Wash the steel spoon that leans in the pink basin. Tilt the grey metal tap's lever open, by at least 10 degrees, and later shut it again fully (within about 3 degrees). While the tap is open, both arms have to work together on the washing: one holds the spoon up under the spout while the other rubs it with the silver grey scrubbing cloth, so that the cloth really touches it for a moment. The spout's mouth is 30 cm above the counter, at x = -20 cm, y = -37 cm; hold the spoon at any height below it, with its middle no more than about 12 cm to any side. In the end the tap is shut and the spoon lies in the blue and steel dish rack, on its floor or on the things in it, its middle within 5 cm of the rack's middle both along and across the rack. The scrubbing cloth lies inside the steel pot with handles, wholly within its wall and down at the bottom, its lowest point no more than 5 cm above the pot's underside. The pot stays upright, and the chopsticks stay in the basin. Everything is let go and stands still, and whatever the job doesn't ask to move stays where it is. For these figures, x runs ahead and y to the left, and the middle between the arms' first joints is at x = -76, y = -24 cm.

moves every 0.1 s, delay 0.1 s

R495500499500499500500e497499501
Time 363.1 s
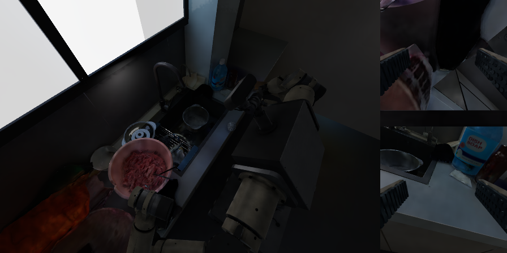C557 R600712444422531554545467583077e646688462 L456705270499600499598501518077e453669226

R480501495501496501500e490495505
R462502491503492502500e480490509
R448500489504489503500e472483512
R438496487505486503500e467476515
R432491486506485502500e464469516
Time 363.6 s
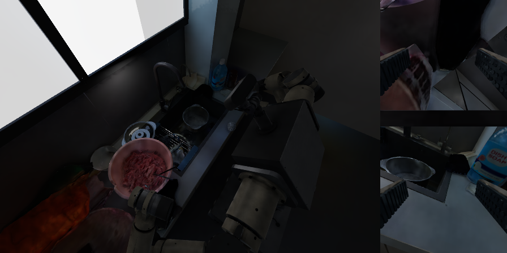C557 R581713439414527543533465588077e638682466 L456705270499600499598501518077e453669226

R430485485506485502500e464464514
R433480485506485503500e467460512
R439478485507486502500e471458510
R448477485507487501500e476459507
R458477486505489501500e482463505
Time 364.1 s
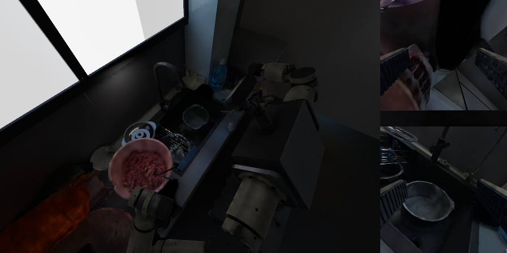C557 R545705430404521519508455589077e621663472 L456705270499600499598501518077e453669226

R470481490504492501500e488472502
R484488494503496500500e493483501
R494495499e497494500
hold
hold
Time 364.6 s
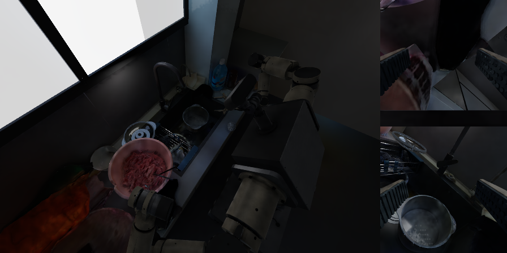C557 R534698427403520511499450587077e615652473 L456705270499600499598501518077e453669226

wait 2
R497502499500499500500e499499500
R489506497501497500500e496498499
R478511496502496500500e490496496
R468516497503495500500e485495494
R459517500505494499500e483492493
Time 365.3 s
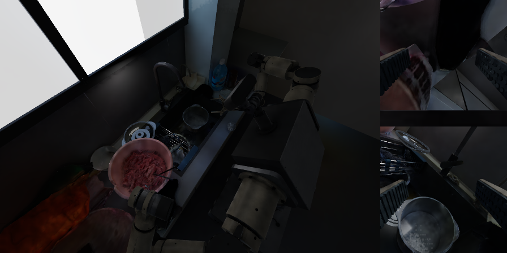C557 R527703425402521506494448585077e612651472 L456705270499600499598501518077e453669226

R452516504505495498500e481490491
R448513508504496498500e479489489
R444508513504497498500e478488488
R443502517504498497500e479487487
R445496519503500497500e480486487
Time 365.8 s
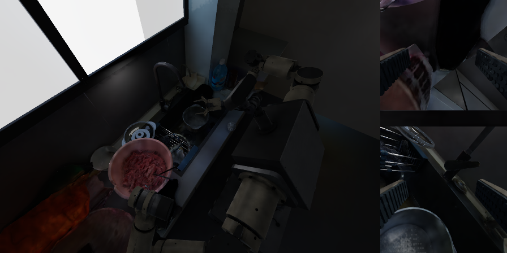C557 R499711430403526500484442580077e601645467 L456705270499600499598501518077e453669226

R450489520e482488487
R456486518500501499500e485489488
R464486516500502498500e488490490
R474487512e491492492
R486491507500501500500e495495495
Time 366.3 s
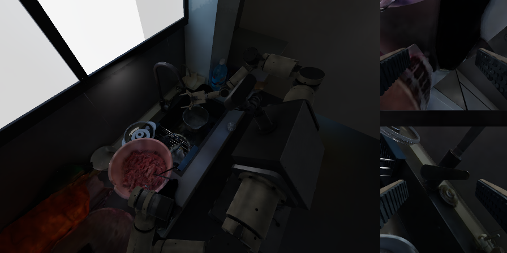C557 R475705440404529502484441579077e593639461 L456705270499600499598501518077e453669226

R495497502e498498498
R499499500
hold
hold
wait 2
R496502500 L498497498501494496460
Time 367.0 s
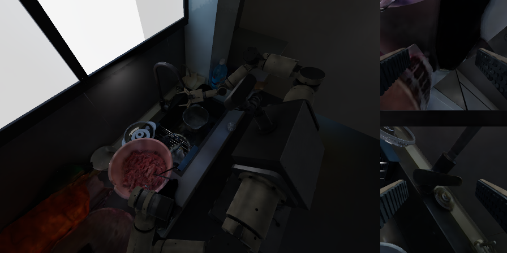C557 R472704441404529503484441579077e591638459 L456705270499600499598501518077e453668225

R492504500 L495494495502488491460
R491504499 L494493494503486490460e497485477
R491503499 L495492495503486490478e498482474
R491503499 L493492493502486491493
R491504500 L494493494502486491500
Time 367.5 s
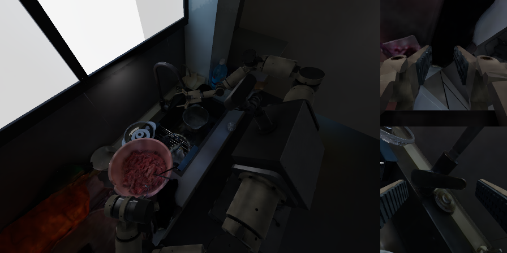C557 R468705441405530503484441579077e589641457 L454701268515599505591484539029e452664218

R491504500 L494493495502486490500
R491503499 L494492495503486490500e501488482
R492504498 L493493496503486491500e502488480
R493505497 L491495496502485491500
R497504495 L491497499503485491500
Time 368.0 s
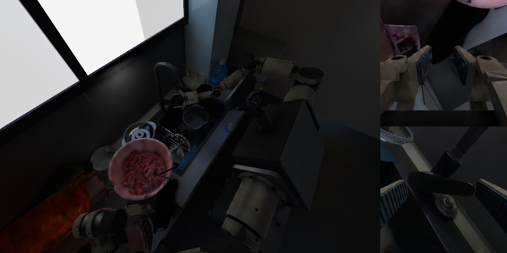C557 R463708441404530503484441579077e587645454 L450698266531594517572466560029e453660210

R502504493 L490497500504486492500
R504504493 L489499502504485493500
R504504493 L488500503504485493500
R504504493 L488501503504485493500
R504504493 L488501504504485493500
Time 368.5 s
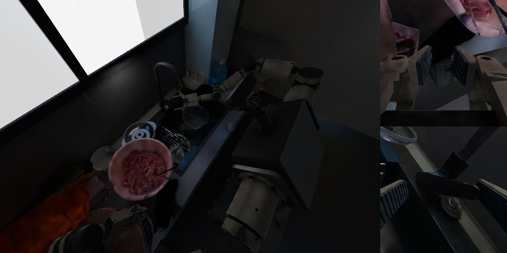C557 R464709437404529503484441579077e586646453 L444697267537587534546451574029e455661205

R505502494 L488501503504486493500
R506501494 L488501503503487494500
R503500497 L493501501502492496500
R503497500 L495499502502491495500
R505493502 L494497505503487493500
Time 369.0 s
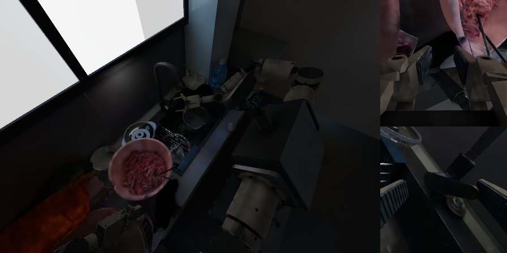C557 R467710435405530503484441579077e586645454 L438697269537579549519442579029e457662201

R503495502 L496498503502492496500
R503496502 L501495503501493496500
R505493503 L505491506502490493500
R506492503 L506490505502491493500
R506492503 L506490505502491493500
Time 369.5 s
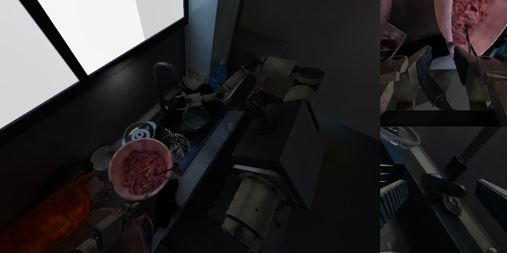C557 R469707436405530503484441579077e588642456 L438693271536574558500438579029e459663198

R506491503 L506490506502491493500
R507490504 L506490505501491493500
R504494503 L503495503500495496500
hold
hold
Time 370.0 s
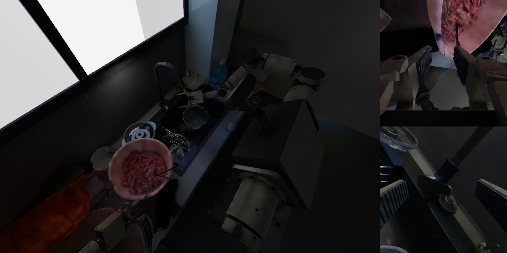C557 R472703437404529503484441579077e590637458 L441689274535569564483438576029e461664194

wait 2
R501500495499499499500e500498500
R503499482497496497500e500493500
R507497465496491495500e500487499
R513497451495487493500e500481499
R522497442494485490500e501476498
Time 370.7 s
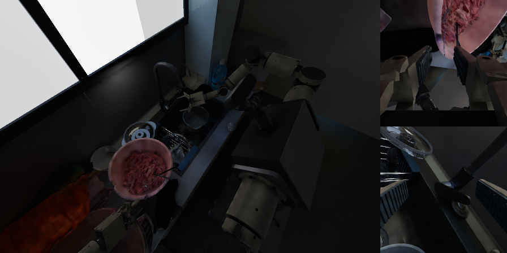C557 R475703425407536491472447580077e590633458 L441689274535569564483438576029e461664194

R534499435495483487500e502471497
R545500434496482485500e504468495
R557504439499482482500e506466494
R570507449503482480500e508464493
R579510462506483479500e510464492
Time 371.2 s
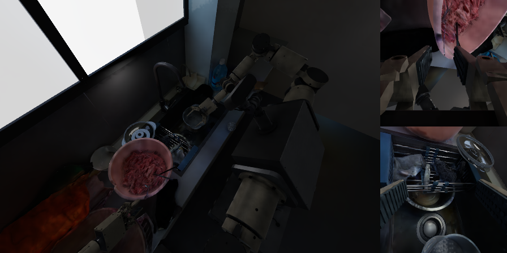C557 R505706388435564458429469564077e593615454 L441689274535569564483438576029e461664194

R581512478509486480500e511465490
R583513493513488480500e512466489
R579512509516491481500e513469489
R573510521517494484500e513472489
R564507529517495487500e513475489
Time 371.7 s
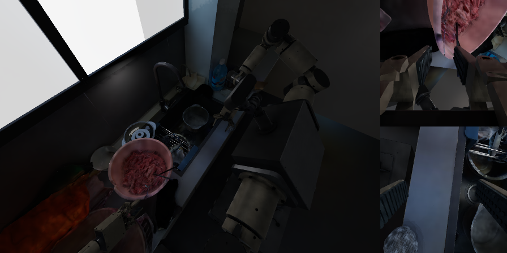C557 R546712386470589466411487543077e598599450 L441689274535569564483438576029e461664194

R551503531516496490500e512479490
R540501529514498492500e510484492
R528499523510499495500e508488494
R515499514506500498500e505493496
R504499505e501498498
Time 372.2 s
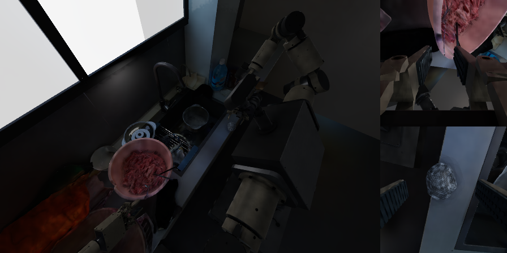C557 R570714400487599489407491536077e604589445 L441689274535569564483438576029e461664194

hold
hold
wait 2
R497515501e487508498
R494543502e465524492
R498546500e463527490
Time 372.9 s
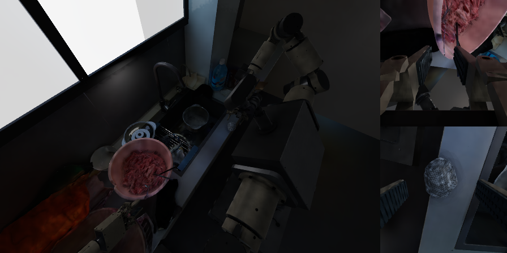C557 R569719401486599491407491536077e601591444 L441689274535569564483438576029e461664194

R503522498e483514495
R502504499
hold
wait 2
L504509509e501505501
L512525525499500499500e503515506
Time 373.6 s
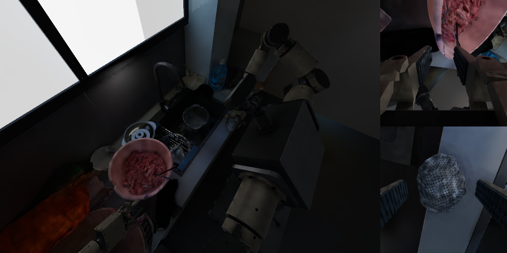C557 R569728401487599491407491536077e593597442 L441690275535569564483438576029e461664195

L516527526e503517507
L509513512e502508503
L502503501
hold
hold
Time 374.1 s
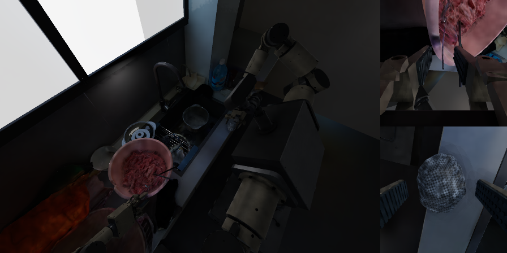C557 R569728401487599491407491536077e593597442 L445698282536569563482439577029e462669196

hold
R500500500500500500460 L500500500500500500471
R500500500500500500460 L500500500500500500471
R500500500500500500460 L500500500500500500483
R500500500500500500460
R500500500500500500460
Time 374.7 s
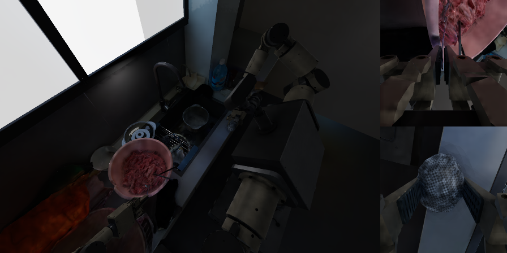C557 R569728401487599491407491536046e593597442 L445698282536569563482438577004e462669196

R500500500500500500460
R500500500500500500460
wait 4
R499495501 L501495497499501501497
R499490502 L502490494499503502497
R499488502 L501489494500503503497
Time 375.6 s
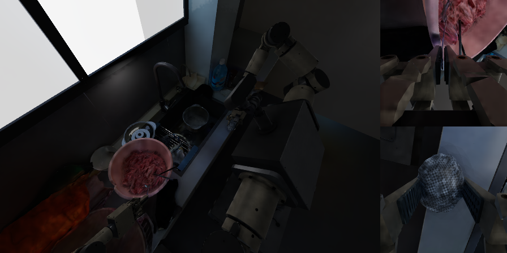C557 R569726401487599491407491536046e595596443 L446696281536570562484439578003e462668196

R499488502499499500490 L501489494500502503497
R499489503497500501490 L501488495500503504497
R498489504496500501490 L500487497500503505497
R498489504494500501490 L500487501501504508497
R497489505493501502490 L500488504502504511497
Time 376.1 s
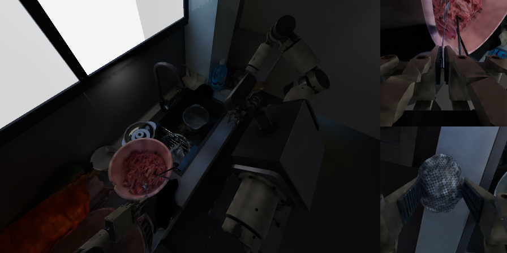C557 R568719403486598484407493536046e605596453 L446689279533573560496438578003e460665196

R497490506492501502490 L499489506502504513497
R498490506491500502490 L499490507502504514497
R498490506491500502490 L499490508502504513497
R497491506491501502490 L499490508502504513497
R497491506491501502490 L499490509502504514497
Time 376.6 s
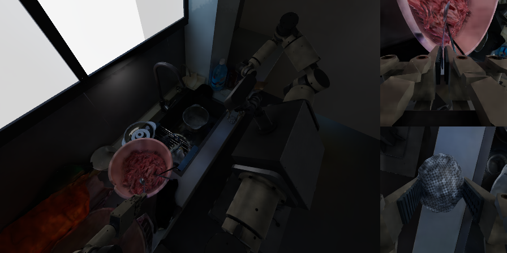C557 R567714406483593468407495537046e620604467 L446684283518577561518437575003e460663196

R497490506491501502490 L499490509502504514497
R496490507492501503490 L500490508503504513497
R497490507491501503490 L500490508503504513497
R497490506491500502490 L499490508502503513497
R497491506491500502490 L499489509502504514497
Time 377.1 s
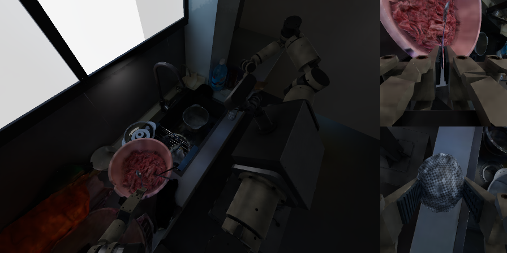C557 R566709409479586455408497539046e633613474 L445679287503577563538440571003e459663197

R497490507491501502490 L499489509502504514497
R497489508491501502490 L499490509502504514497
R498494504495500502490 L500495505501502508497
hold
hold
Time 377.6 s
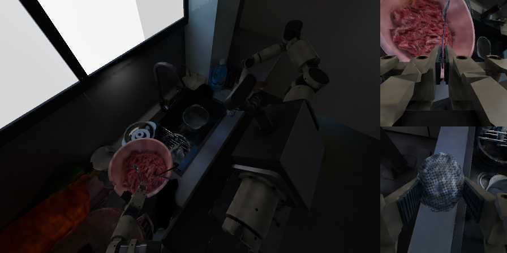C557 R565704412475579444408500539046e640620477 L445674291491575566553448567003e458662198

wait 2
L500500504501500499497e499500503
L500500517502500496497e495501511
L502501535503499494497e489500524
L504501551503499492497e486499535
L508502563503499490497e484498545
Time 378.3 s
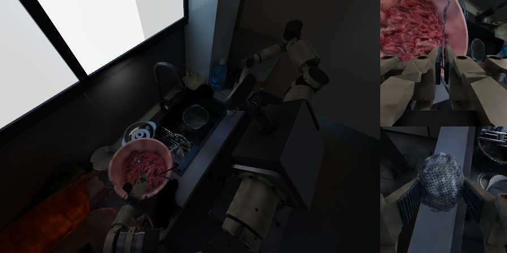C557 R565704412475579444408500539046e640620477 L445674302495573568549442565003e456662206

L514503574503499490497e486497553
L521506582503499491497e489494560
L528507586502499492497e494492565
L537509588500500494497e499488570
L545510586500500497497e506485570
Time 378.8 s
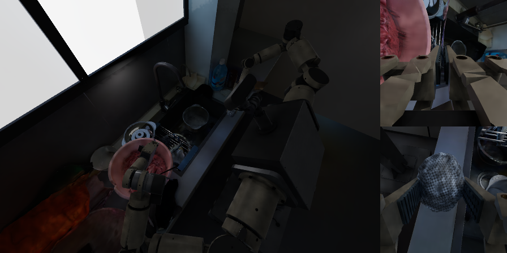C557 R565704412475579444408499539046e640620477 L456677346506569572535431563003e450659237

L550510581e513484567
L552510573501501501497e519483563
L554509565502502503497e524484556
L552509555502503505497e526484550
L548507544502503505498e526486541
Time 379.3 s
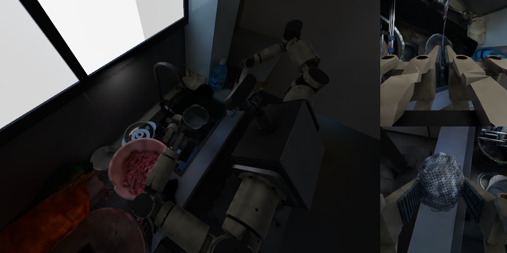C557 R565704412475579444408499539046e640620477 L483682388506567574536430561003e459651271

L540506533502503504497e524489532
L530504523502502504498e518492522
L517502513e512496513
L507501504e504499505
hold
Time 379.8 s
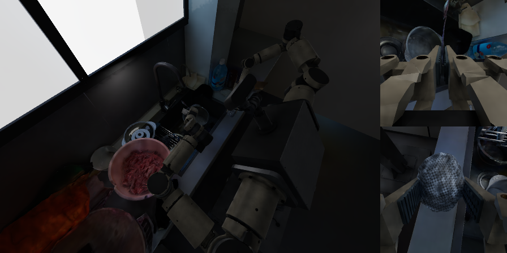C557 R565704412475579444408499539045e640620477 L500685401504565576543430558003e469646285

hold
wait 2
R495500502e497501500
R482498508501503500490e490504500
R464495514502507500490e482507500
R449492517502510501490e474509499
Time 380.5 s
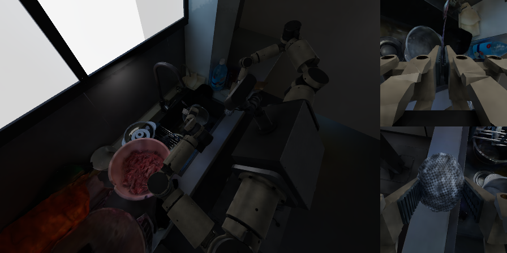C557 R556703416472580446410499544045e635622476 L500685401504565576543430558003e469646285

R438487518501513501490e468512497
R430482518499517501490e464516495
R426479517496520501490e462519493
R428478515492522499490e461521490
R432478513489523498490e461522487
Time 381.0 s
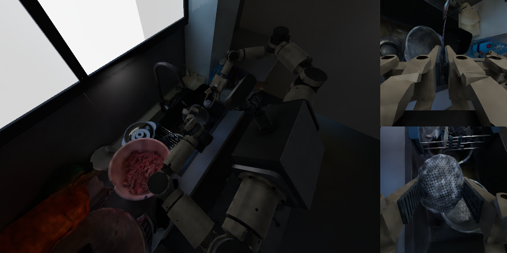C557 R522695426457578455428500569045e619629474 L500685401504565576543430558003e469646285

R441482510486524496490e465522485
R451487508484523494490e469521484
R462493505484520494490e473519485
R471497503486517494490e480515487
R481501502489512494490e485511489
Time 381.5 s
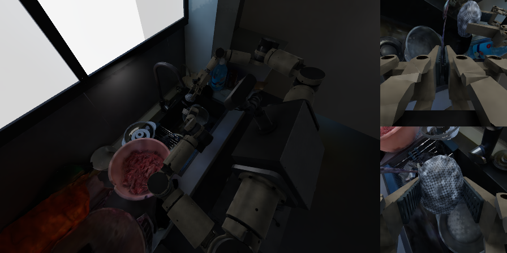C557 R494688431445571456465528589045e601640467 L500685401504565576543430558003e469646285

R490501500493507497490e492507494
R497501499497503499490e498503499
hold
hold
hold
